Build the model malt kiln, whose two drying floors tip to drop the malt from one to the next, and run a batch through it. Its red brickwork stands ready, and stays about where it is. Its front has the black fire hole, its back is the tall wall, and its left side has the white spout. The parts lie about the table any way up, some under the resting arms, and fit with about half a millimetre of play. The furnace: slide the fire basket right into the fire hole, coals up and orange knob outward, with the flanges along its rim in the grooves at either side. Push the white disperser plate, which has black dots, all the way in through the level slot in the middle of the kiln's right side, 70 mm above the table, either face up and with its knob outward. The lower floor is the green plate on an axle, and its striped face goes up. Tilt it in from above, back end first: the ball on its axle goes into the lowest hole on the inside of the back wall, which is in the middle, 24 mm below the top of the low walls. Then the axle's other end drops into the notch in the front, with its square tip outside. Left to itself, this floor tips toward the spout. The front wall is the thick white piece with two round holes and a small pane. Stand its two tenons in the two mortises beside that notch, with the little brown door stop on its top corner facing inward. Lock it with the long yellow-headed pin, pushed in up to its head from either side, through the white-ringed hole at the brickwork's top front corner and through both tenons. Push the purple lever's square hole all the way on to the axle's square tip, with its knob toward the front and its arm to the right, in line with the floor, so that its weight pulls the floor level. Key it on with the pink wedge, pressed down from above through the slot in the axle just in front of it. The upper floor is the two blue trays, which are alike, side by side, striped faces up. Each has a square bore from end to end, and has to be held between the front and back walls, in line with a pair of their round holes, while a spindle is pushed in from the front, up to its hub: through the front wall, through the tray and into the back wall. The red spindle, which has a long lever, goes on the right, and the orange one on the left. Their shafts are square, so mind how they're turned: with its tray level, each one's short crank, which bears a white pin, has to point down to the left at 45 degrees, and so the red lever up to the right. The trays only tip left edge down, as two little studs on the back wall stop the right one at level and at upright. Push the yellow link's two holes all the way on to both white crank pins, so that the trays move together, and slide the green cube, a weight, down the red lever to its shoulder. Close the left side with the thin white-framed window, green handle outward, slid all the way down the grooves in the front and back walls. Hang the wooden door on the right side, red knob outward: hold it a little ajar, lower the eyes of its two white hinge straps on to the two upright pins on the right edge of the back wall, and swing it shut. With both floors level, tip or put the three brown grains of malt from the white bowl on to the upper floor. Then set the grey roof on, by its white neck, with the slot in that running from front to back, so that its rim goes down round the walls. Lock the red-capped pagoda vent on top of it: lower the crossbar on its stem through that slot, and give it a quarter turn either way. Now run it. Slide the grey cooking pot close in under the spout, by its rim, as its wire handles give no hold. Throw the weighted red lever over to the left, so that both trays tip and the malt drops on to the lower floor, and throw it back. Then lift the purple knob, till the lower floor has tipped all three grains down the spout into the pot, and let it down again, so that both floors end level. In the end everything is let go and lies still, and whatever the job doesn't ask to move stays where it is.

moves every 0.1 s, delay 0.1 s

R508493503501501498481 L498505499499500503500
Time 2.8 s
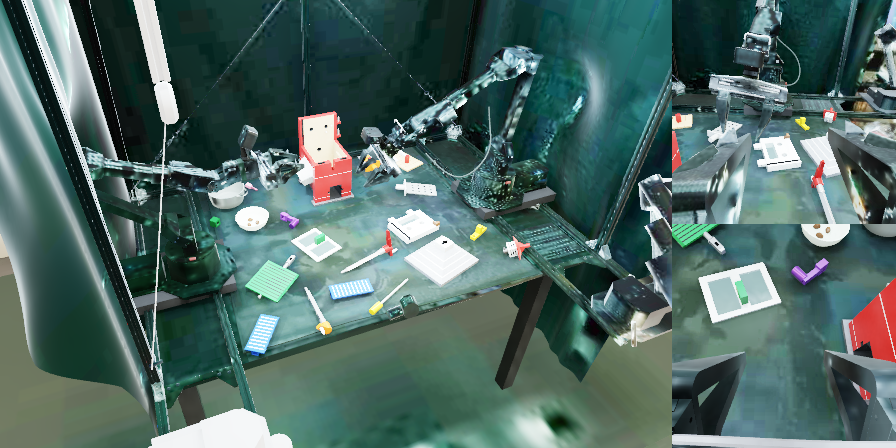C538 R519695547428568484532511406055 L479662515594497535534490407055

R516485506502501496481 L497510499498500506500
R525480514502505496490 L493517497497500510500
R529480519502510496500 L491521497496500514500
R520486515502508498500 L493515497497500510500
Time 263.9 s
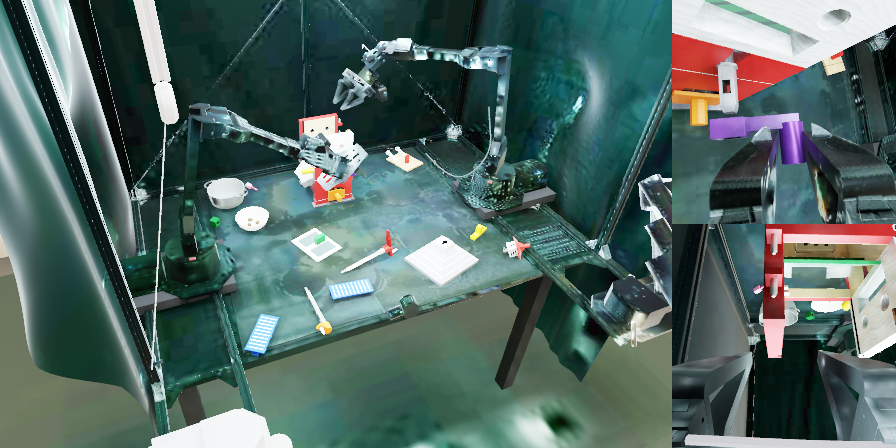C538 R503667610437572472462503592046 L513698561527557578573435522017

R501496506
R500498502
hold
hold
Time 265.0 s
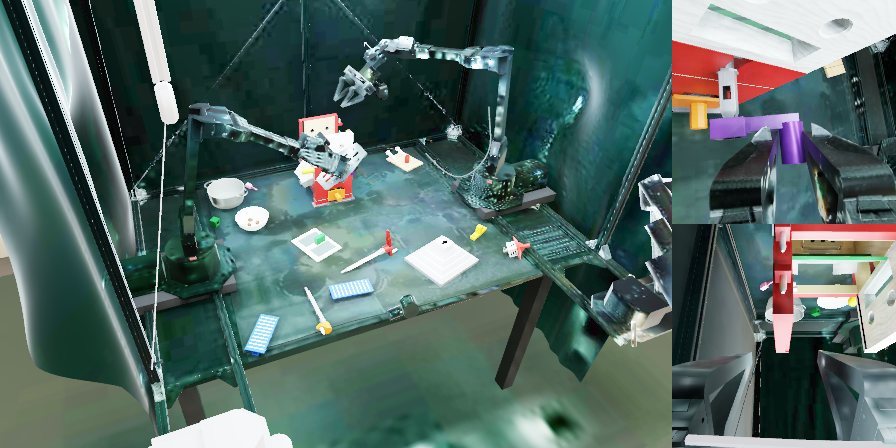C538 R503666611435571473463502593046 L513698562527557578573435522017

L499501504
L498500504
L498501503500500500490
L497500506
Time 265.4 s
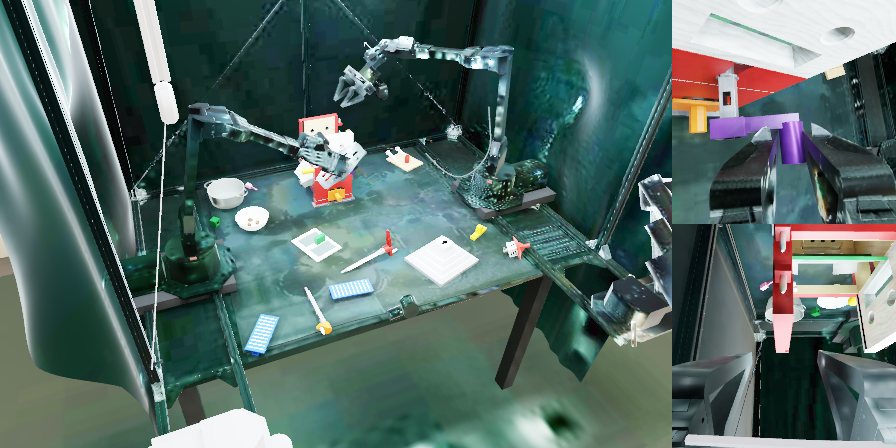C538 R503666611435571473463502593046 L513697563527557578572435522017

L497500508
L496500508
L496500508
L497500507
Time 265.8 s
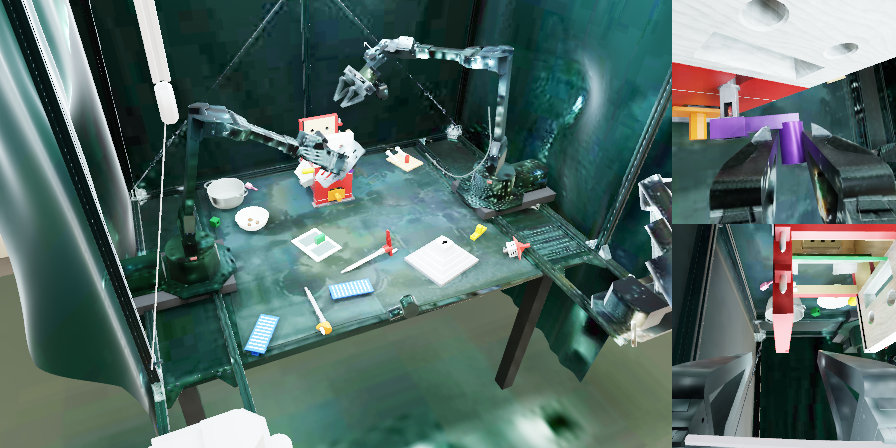C538 R503666611435571473463502593046 L512697565527557578572434523017

L497500508
L498500506
L498500504
L499500502
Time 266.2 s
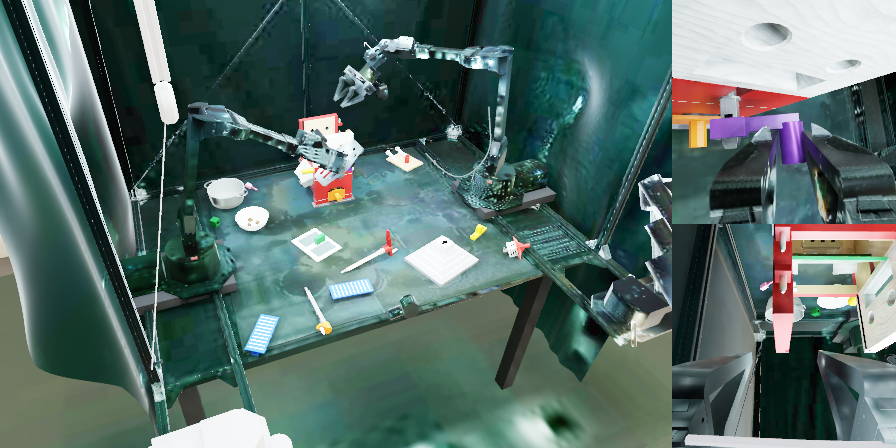C538 R503666611435571473463502593046 L511697567527557577572434523017

hold
hold
hold
hold
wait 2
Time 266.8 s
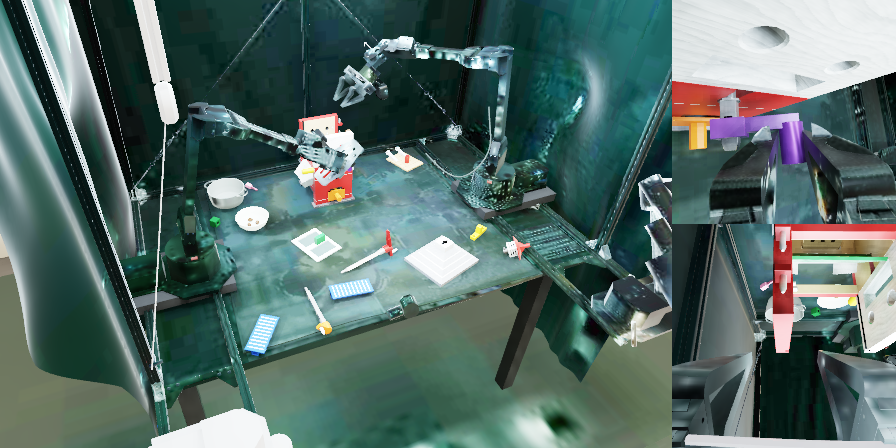C538 R503666611435571473463502593046 L511697567528557578572435522017

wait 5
L501502500499500504490
L502503501498500507490
L502503501497499508490
L502504500496499509490
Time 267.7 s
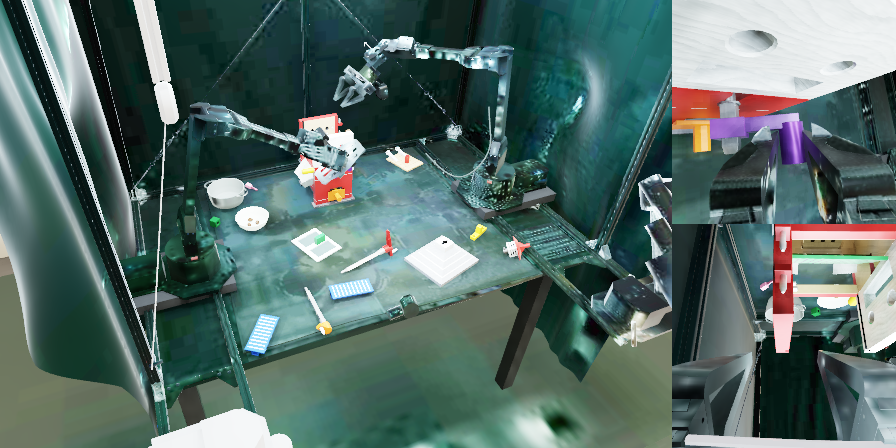C538 R503666611435571473463502593046 L511698568524560577577440523017

L502504500496499509490
L502503501496499509490
L502503500497499509490
L501503500497499509490
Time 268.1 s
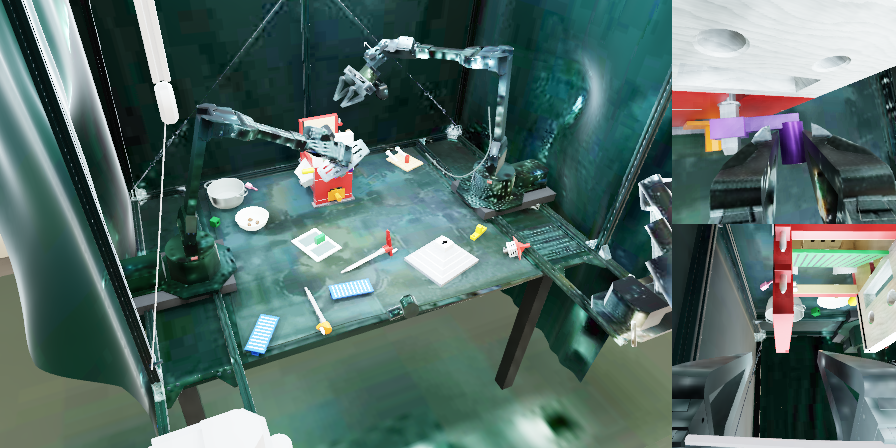C538 R503666611435571473463502593046 L512699568516566574583451526017

L501504500496499509490
L502504500496500509490
L501504501496499509490
L502503500496499509490
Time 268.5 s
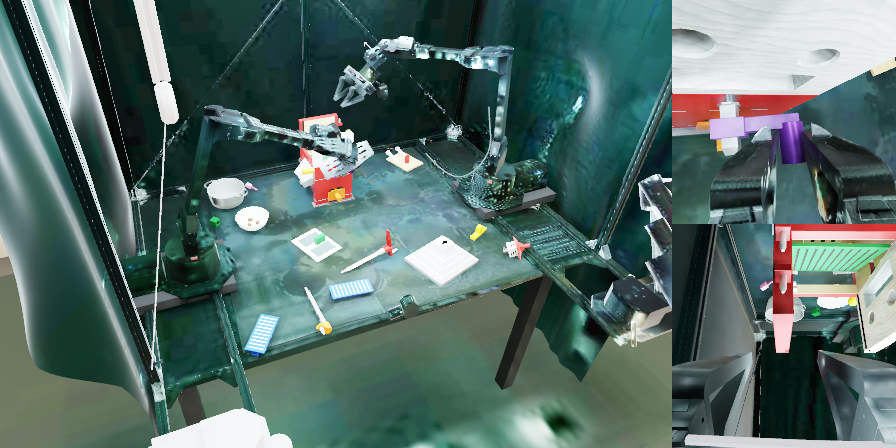C538 R503665611435571473463502593046 L512700568508570571589463527017

L501503500497499508490
L501502501497499507490
L501502501497499507490
L501502501497500507490
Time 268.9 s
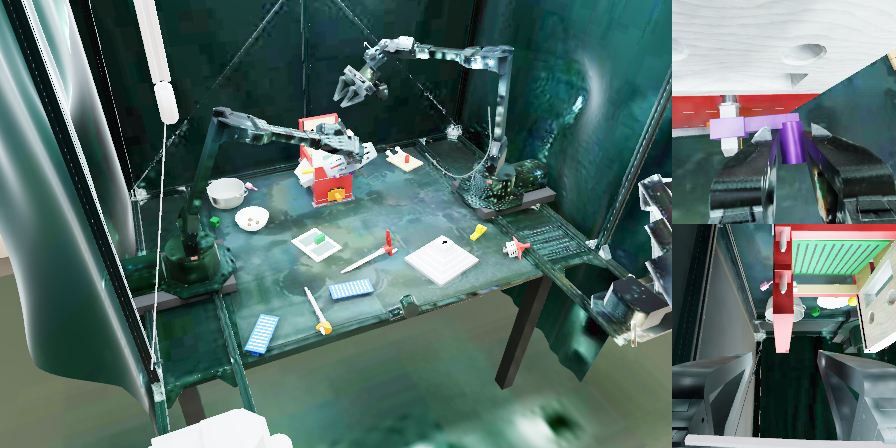C538 R503665611435571473463502593046 L512702568500574568592474529017

L501503501497500507490
L501502502497499507490
L500502503498499505490
L499500504499499503490
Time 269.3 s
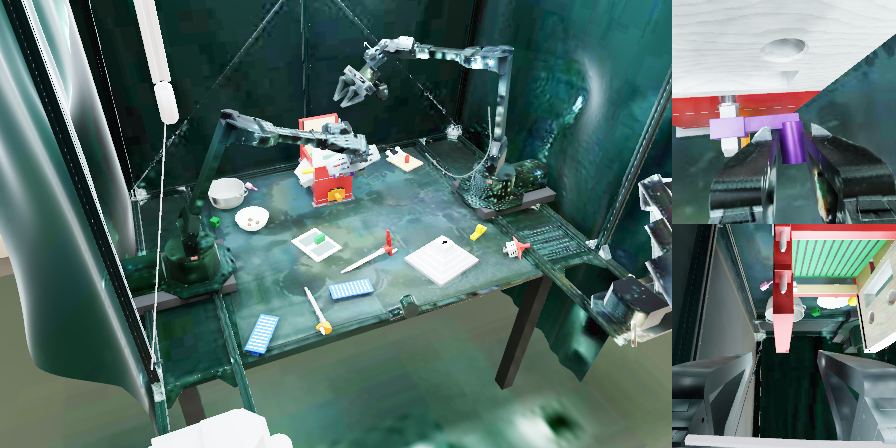C538 R503665611435571473463502593046 L512703568493576565594483530017

L499500504499499502490
L498499505499499502490
L498499506
L498499507
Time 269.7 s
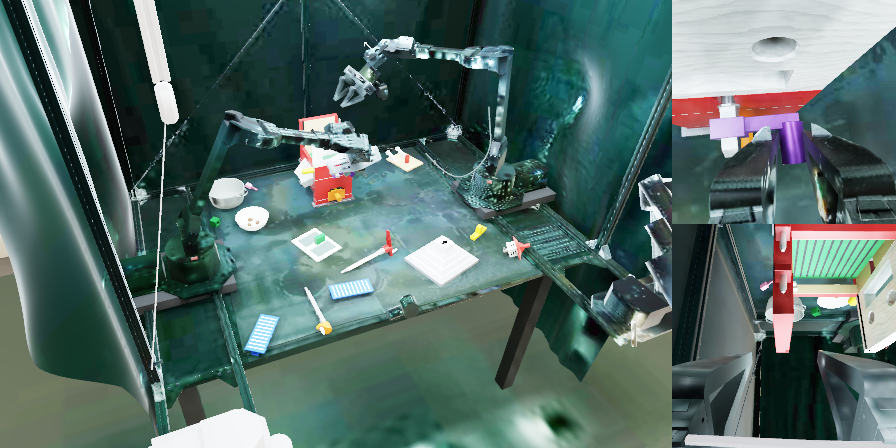C538 R503665611435571473463502593046 L512703569491577563595487530017

L497499508
L497498509
L496498509
L496498509
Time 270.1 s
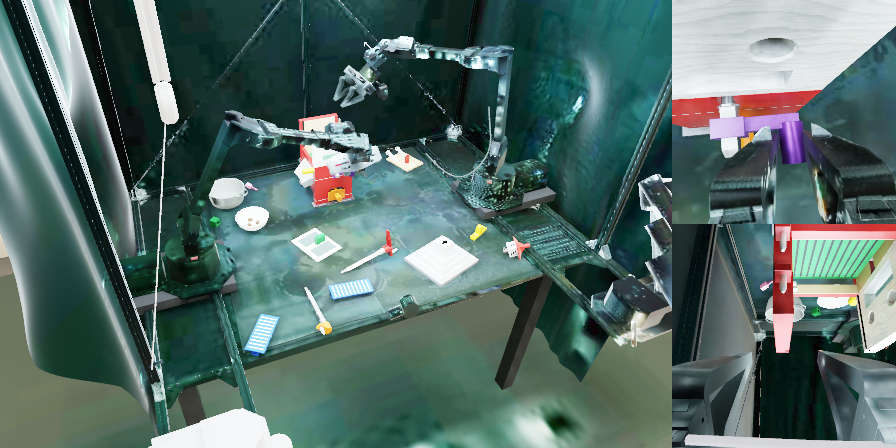C538 R503665611435571473463502593046 L512703569491577563595487530017

L496498509
L498498507
L500498503
L500498502
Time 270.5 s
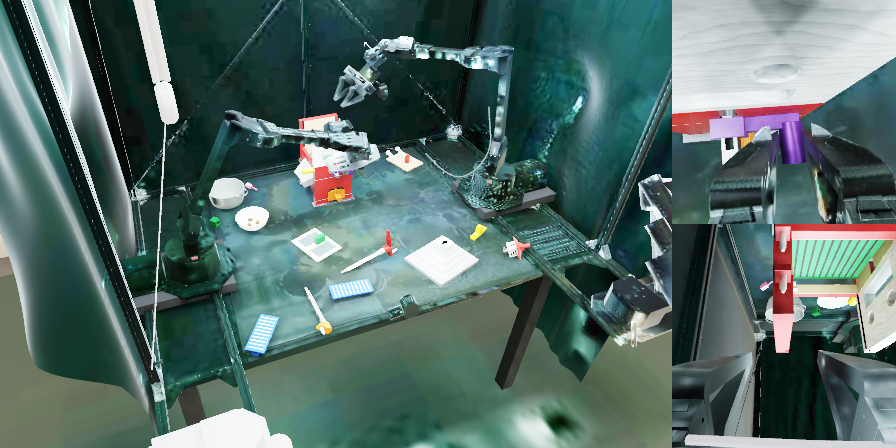C538 R503665611435571473463502593046 L512703571490577563594487530017

L500498502
L499498501
L499498501
L499498501
L499498501
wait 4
L501499500501500500521
L501500500501500500521
L501500499500500500516
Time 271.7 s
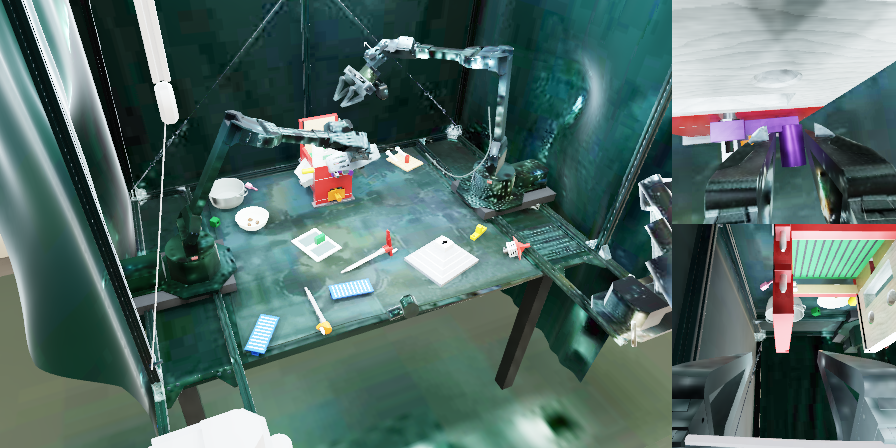C538 R503665611435571473463502593046 L511703572490575565594486531034

L504502494
L503503494
L504503493
L504498489
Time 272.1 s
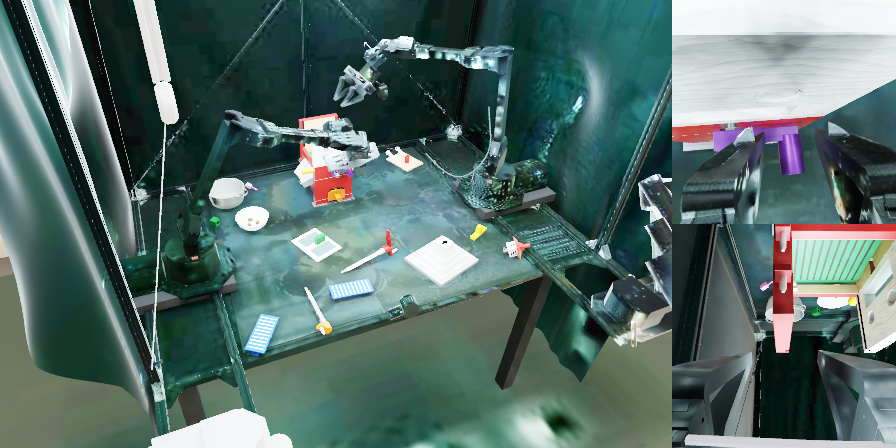C538 R503665611435571473463502593046 L511702572490576565594486531036

L505491485
L503478479498500498500
L502467473497499496500
L490455476494495492500
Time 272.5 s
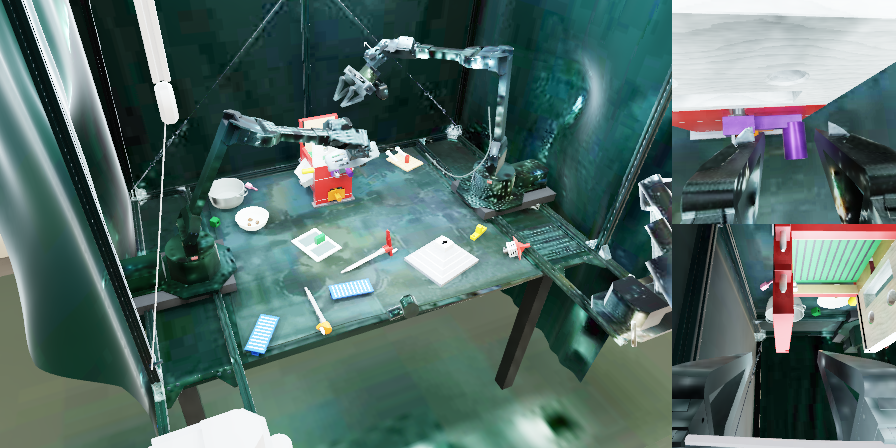C538 R503665611435571473463502593046 L510698568489577563593486534036

L479449480490491490500
L470446482488490488500
L466447483487490487500
L465450481487491487500
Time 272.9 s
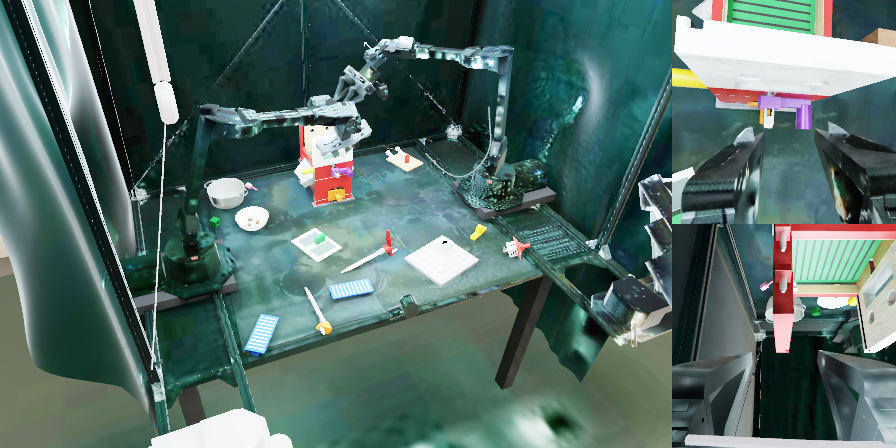C538 R503665611435571473463502593046 L502679561494585552586477547036

L466453477486492487500
L467457472486495488500
L467458470486496488500
L467460467487498488500
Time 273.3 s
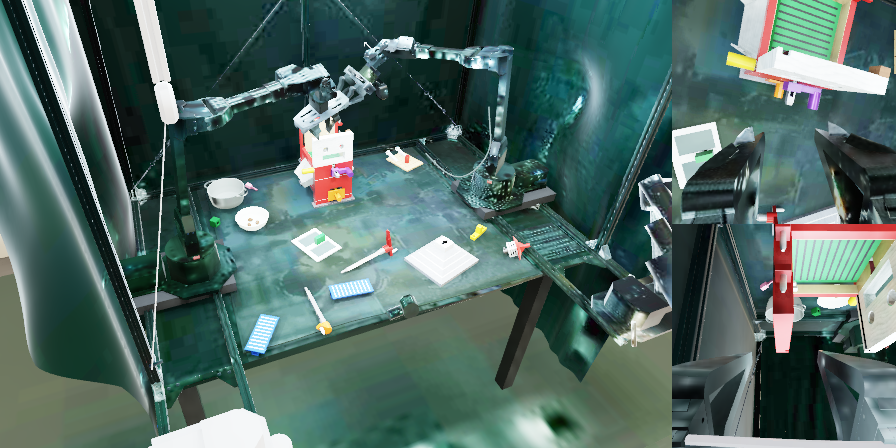C538 R503665611435571473463502593046 L491660553506592538576471558036

L467463466487499488500
L470485487488498492500
L473507509490497497500
L484517514493497500500
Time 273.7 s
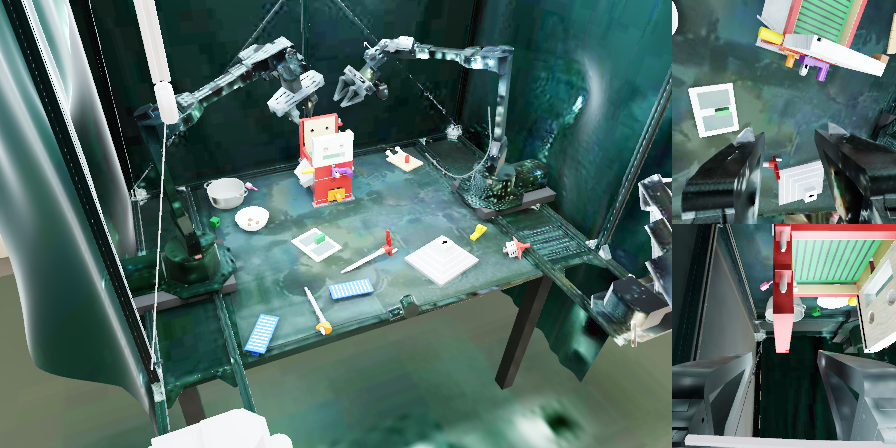C538 R503665611435571473463502593046 L479650548516595527570469565036

L492523518495498502500
L496529521497499504500
L495536528497498506500
L497529520497499505500
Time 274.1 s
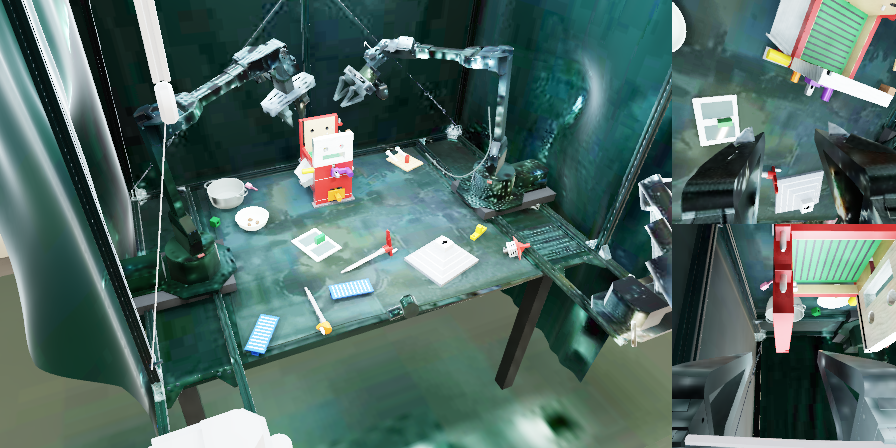C538 R503665611435571473463502593046 L475655555514596526567471568036

L495530519496499505500
L493534522496499505500
L490539528496498506500
L493530519497499505500
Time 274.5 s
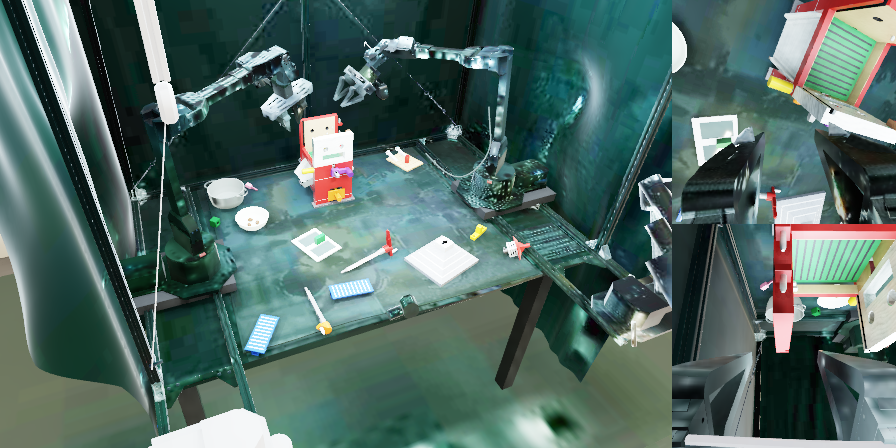C538 R503665611435571473463502593046 L472663563510596525566475571036

L492530517497499505500
L489533519497499505500
L485540524496498505500
L489530517496498504500
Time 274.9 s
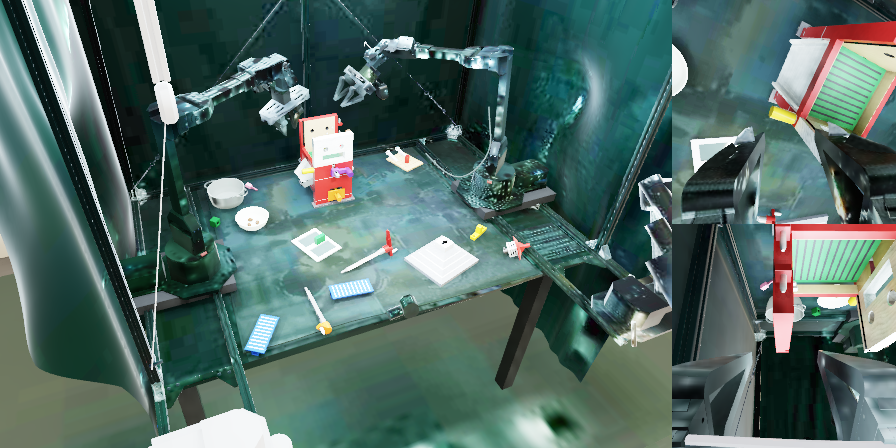C538 R503665611435571473463502593046 L468671570505597524565478573036

L488531515496498504500
L486534516496499505500
L482539520495499505500
L486530514496499504500
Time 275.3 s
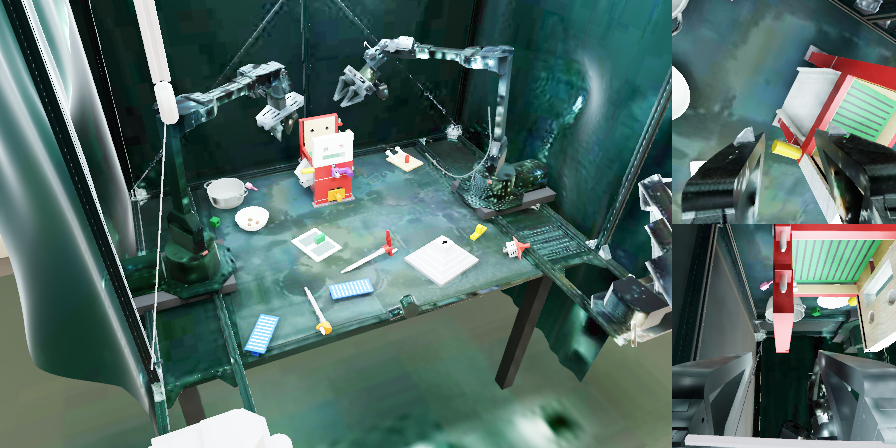C538 R503665611435571473463502593046 L462678577501597522564482575036

L486530513496499503500
L483533513496499504500
L479539516495498504500
L484529511496499503500
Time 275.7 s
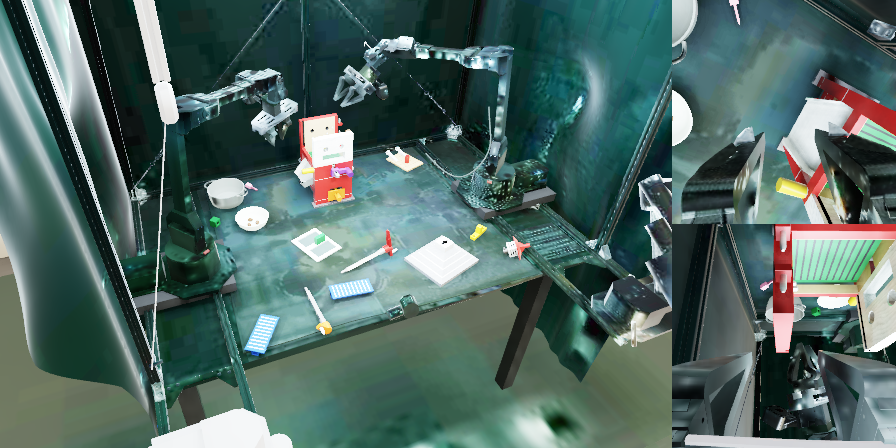C538 R503665611435571473463502593046 L456686582498598520562485577036

L484530509496499503500
L480533510495499504500
L475539512494498504500
L482530507495499503500
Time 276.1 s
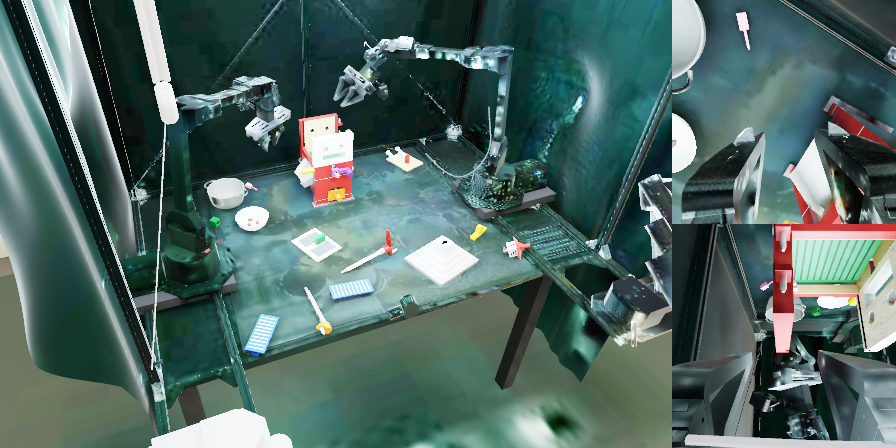C538 R503665611435571473463502593046 L449694587494598518561489579036

L482530505496499502500
L480533505495499503500
L475538507495499503500
L481529504495499502500
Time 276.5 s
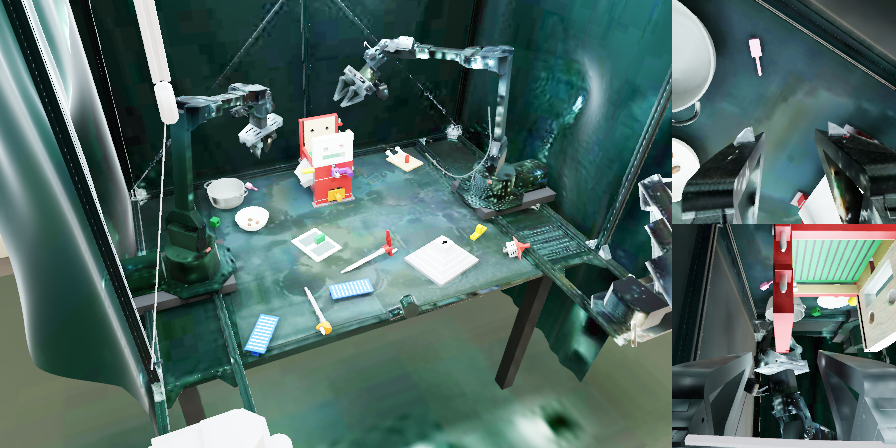C538 R503665611435571473463502593046 L442702590492598515559493580036

L482530502495499502500
L483531501495499502500
L482532501495500502500
L482529500496500502500
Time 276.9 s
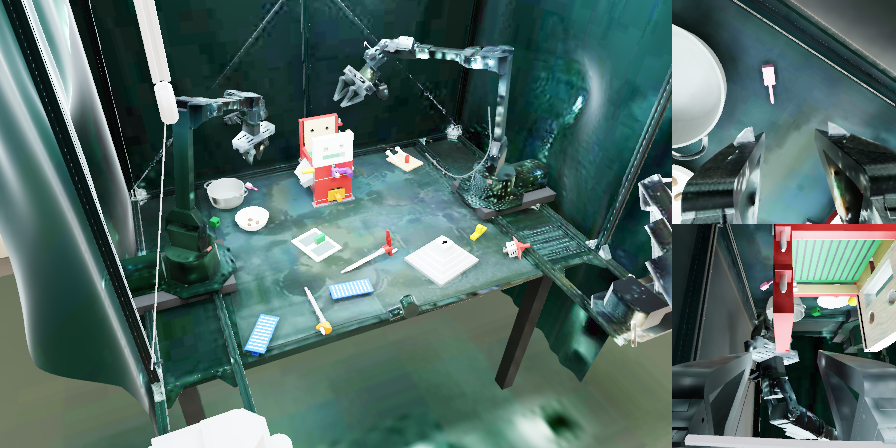C538 R503665611435571473463502593046 L435709592490599512558496582036

L488523498496500501500
L494522497496500501500
L497522496497500501500
L498521496
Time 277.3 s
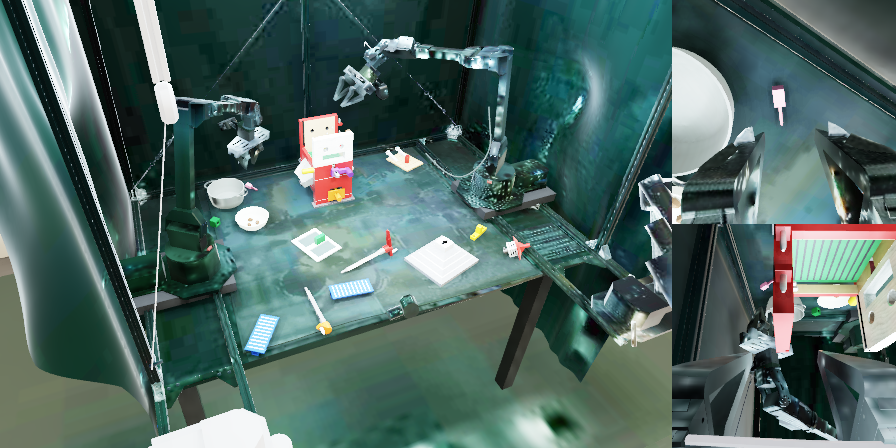C538 R503665611435571473463502593046 L432714593489599511557497582036

L498520496
L498519496497500500500
L498518496
L498518496497500500500
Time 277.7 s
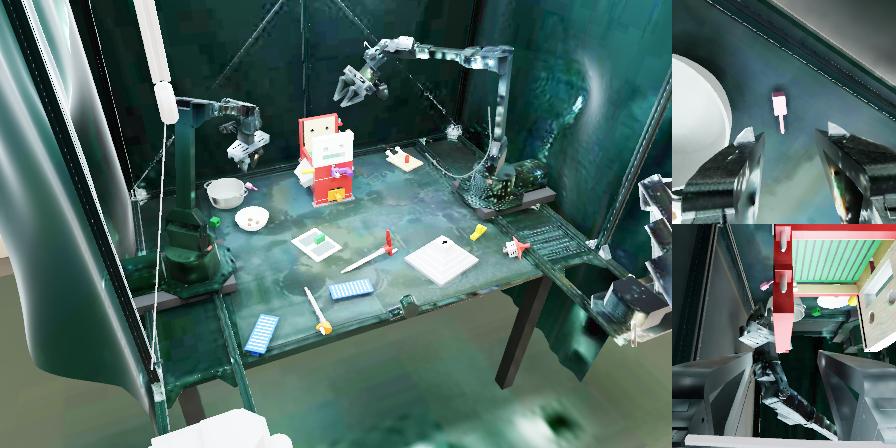C538 R503665611435571473463502593046 L431717594489599512557497582036

L499516495497500500500
L499513495497500500500
L500511494497500500500
L501510494
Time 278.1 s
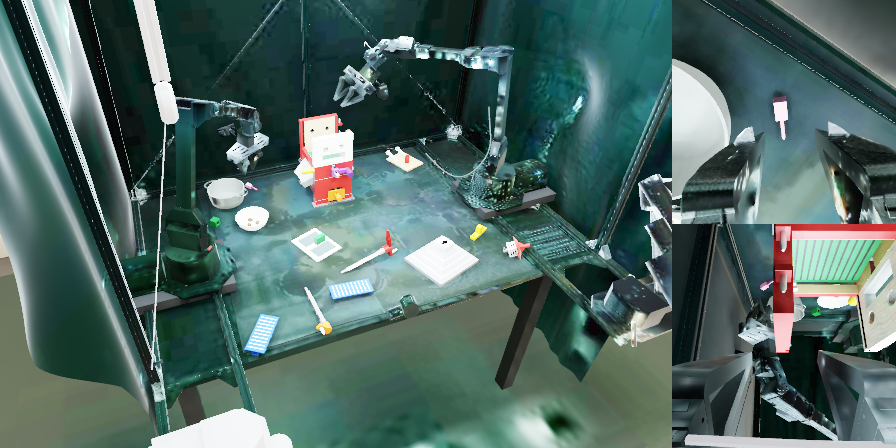C538 R503665611435571473463502593046 L431718594489599511557497582036

L501510494497501500500
L501510495
L500508495
L500504497
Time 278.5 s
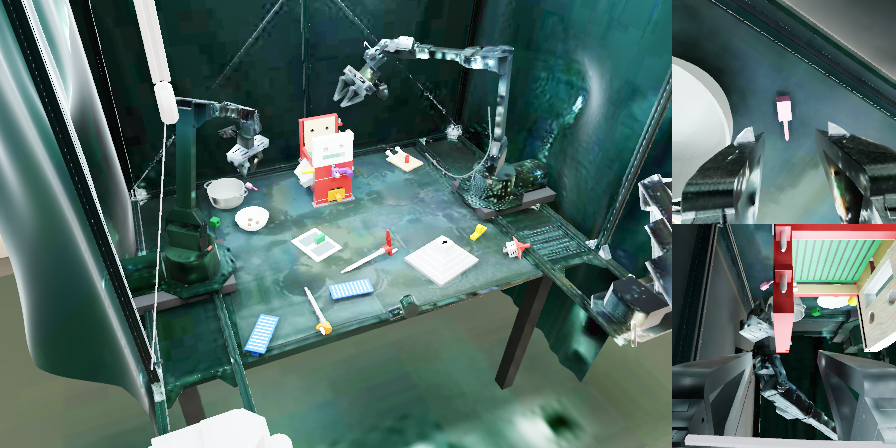C538 R503665611435571473463502593046 L431720593489599509557499582036

L500503498
hold
hold
hold
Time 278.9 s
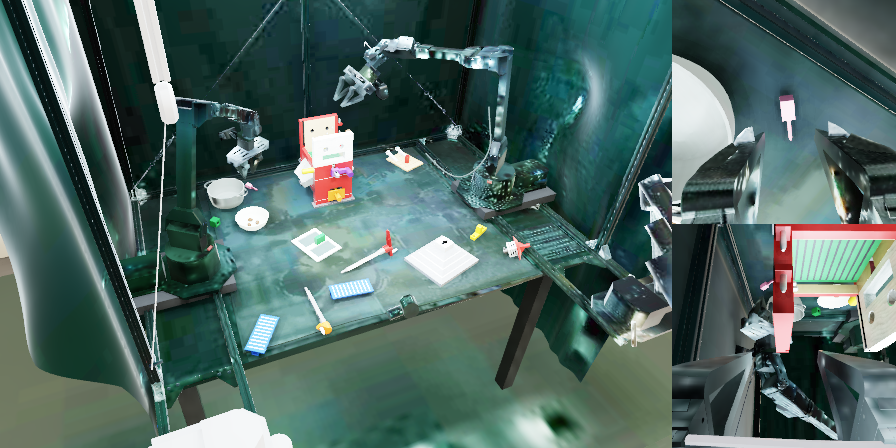C538 R503665611435571473463502593046 L431721592489599509558499582036

hold
L500502501500499501500
L499505501
L500507501
L500507502501498500500
L499507502
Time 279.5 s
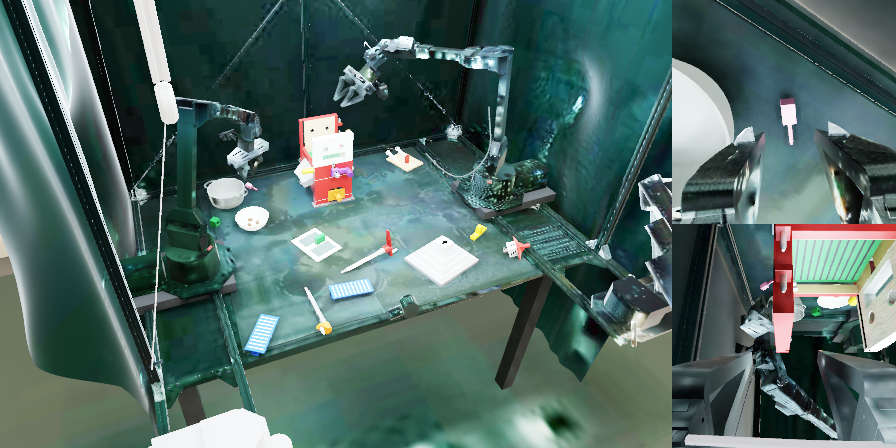C538 R503665611435571473463502593046 L431723593488599509557500582036

L499507501500497500500
L498508501
L497508501
L497506502501497500500
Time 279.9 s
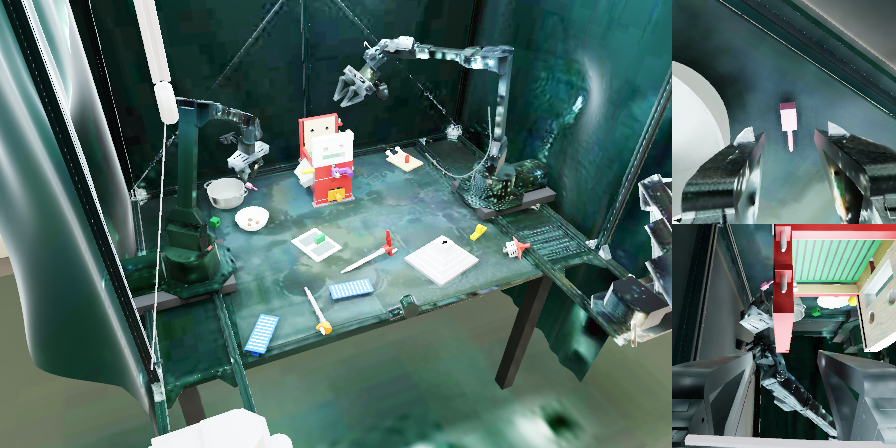C538 R503665611435571473463502593046 L431726593488599508556500583036

L497506502501497500500
L498508501
L497508500500497501500
L497508501
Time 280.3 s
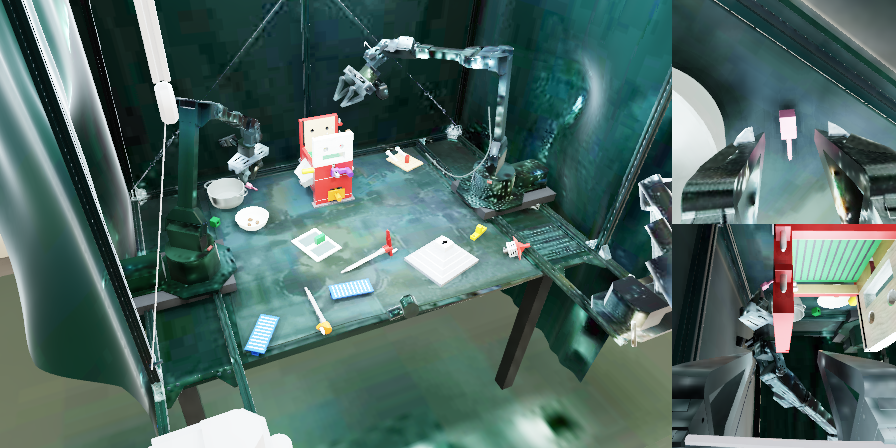C538 R503665611435571473463502593046 L430728593488599509554499584036

L498508501
L498508501
L498507501
L497508501
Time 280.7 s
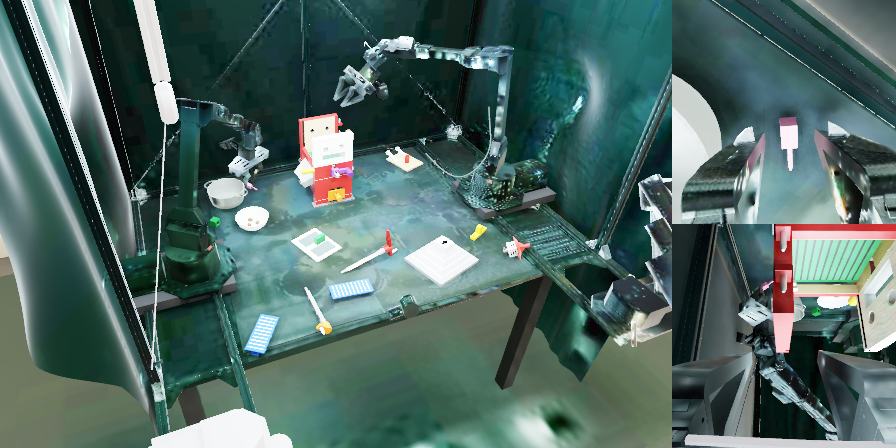C538 R503665611435571473463502593046 L430731594487599509554500584036

L497508501
L497506500
L499502500
hold
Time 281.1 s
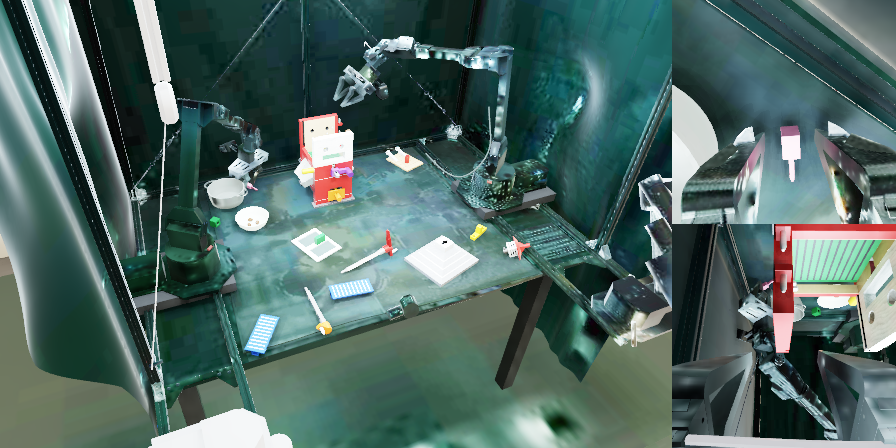C538 R503665611435571473463502593046 L429733594487599509554500584036

hold
hold
hold
hold
L499500500500500500464
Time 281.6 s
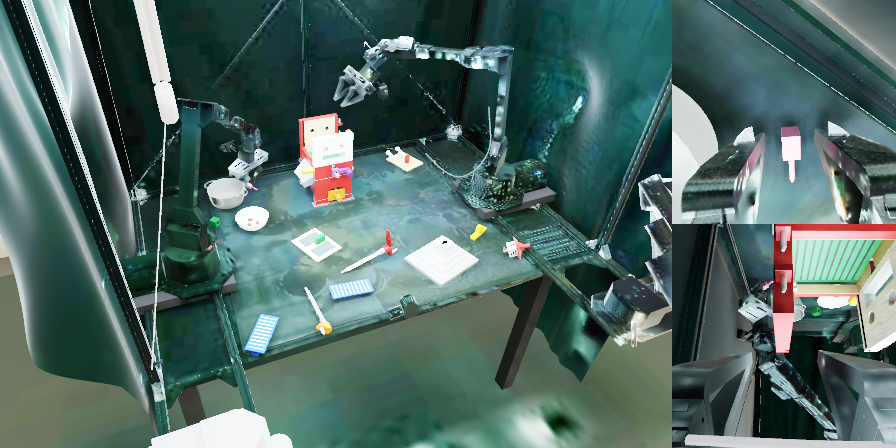C538 R503665611435571473463502593046 L429733594487599509553499585036

L499500500500500500464
L499500500500500500478
L499500500500500500490
L499500500500500500490
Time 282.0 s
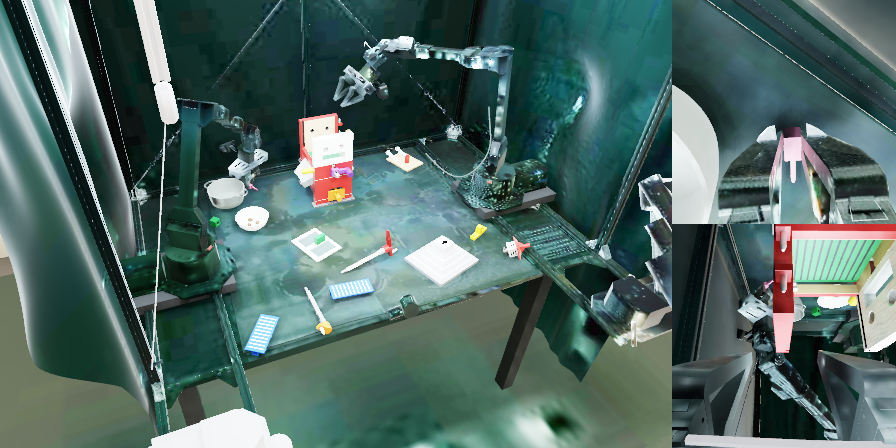C538 R503665611435571473463502593046 L429733594487599509553499585011

L499500500500500500490
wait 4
L500490500
L499480500
L507461501503502501490
L516444505508504502490
L525435505512505504490
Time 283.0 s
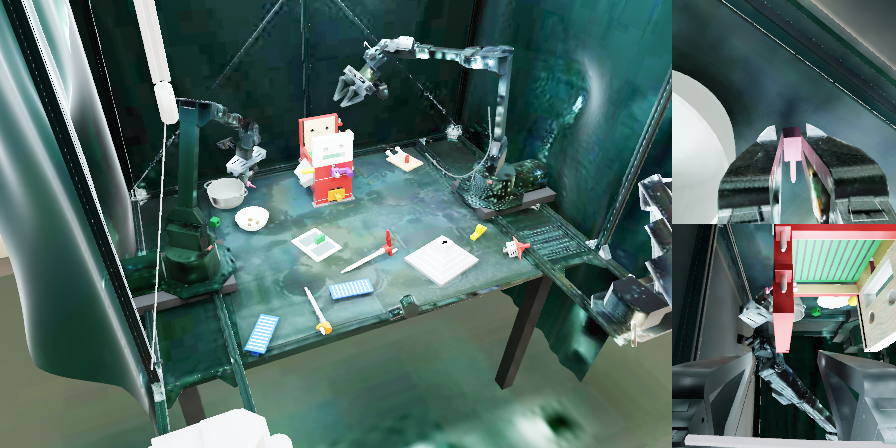C538 R503665611435571473463502593046 L428725593485598509553500585011

L532432503514506505490
L533430500516506505490
L531429498516506505490
L529429495517505504490
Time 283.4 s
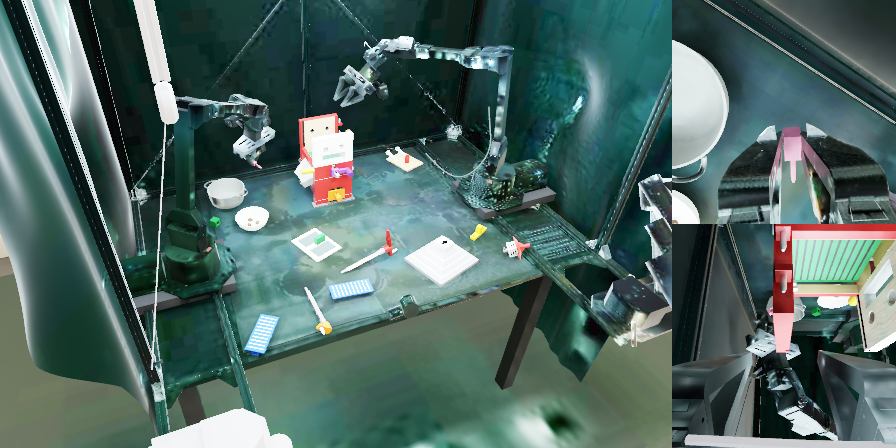C538 R503665611435571473463502593046 L437705592479595524558492581011

L527429492517504503490
L525429489518503502490
L523430487518503501490
L521430484518503500490
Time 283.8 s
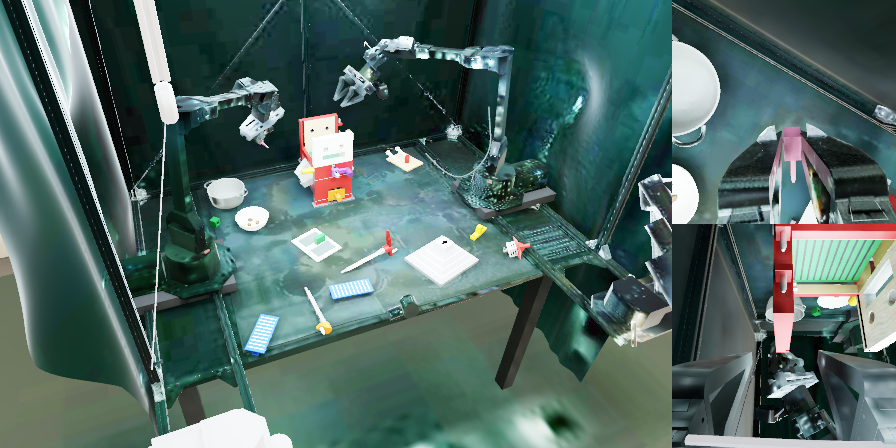C538 R503665611435571473463502593046 L444684589476587542561480577011

L519430482518502499490
L515431479518501498490
L513432477519500497490
L509433475519500496490
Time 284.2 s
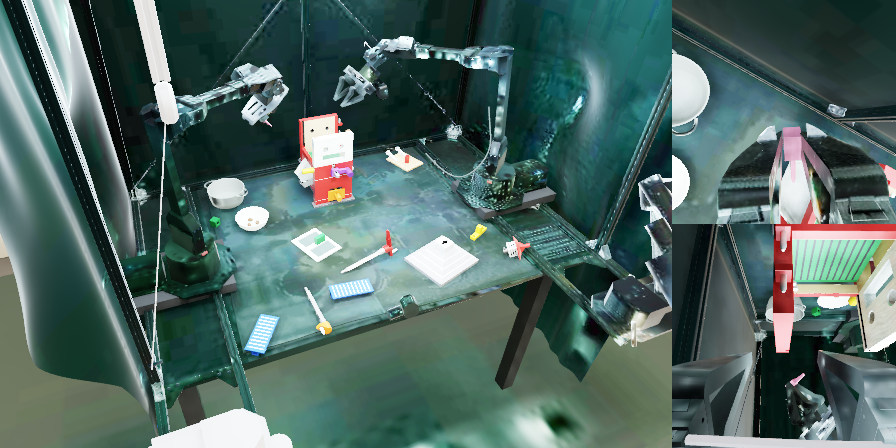C538 R503665611435571473463502593046 L448662582476577559560464571011

L507433473518500495490
L510444475516502500490
L515454477514504505490
L525479488508506511490
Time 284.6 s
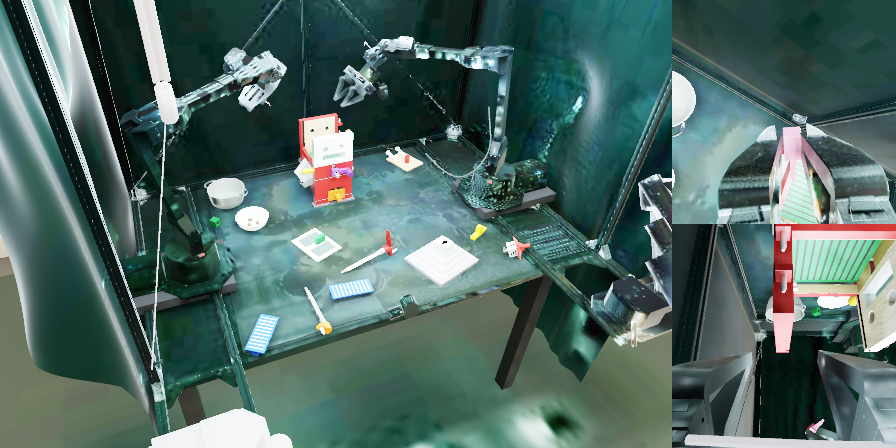C538 R503665611435571473463502593046 L450644574476565572561452563011

L530499497504507516490
L533513502501507520490
L534517502499508521490
L535518501499509521490
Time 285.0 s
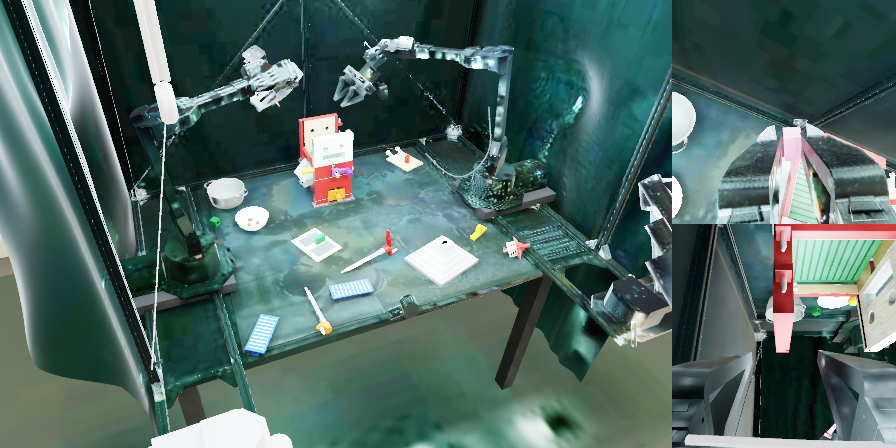C538 R503665611435571473463502593046 L459647573469558575575466557011

L536518500500509521490
L537518498500509521490
L537517496501509520490
L537516494502509520490
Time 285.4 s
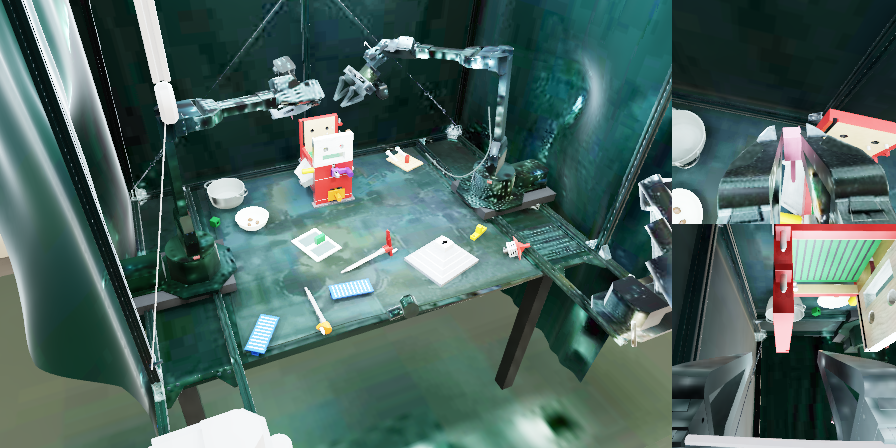C538 R503665611435571473463502593046 L469655573462551577586488550011

L537517492502509520490
L537518490502509520490
L537517489502509520490
L537517487503509520490
